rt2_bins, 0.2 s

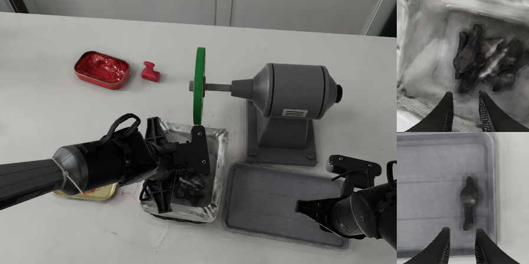R 251 -261 58, 25 -4 -97, -15 -99 0, 22. L 315 49 83, 40 -13 -91, -90 -23 -37, 24. Camera 1 -38 724, 53 6 -85, 10 -99 0

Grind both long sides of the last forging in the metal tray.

0 128 128 128 128 127 127 197 128 128 128 128 128 128 194
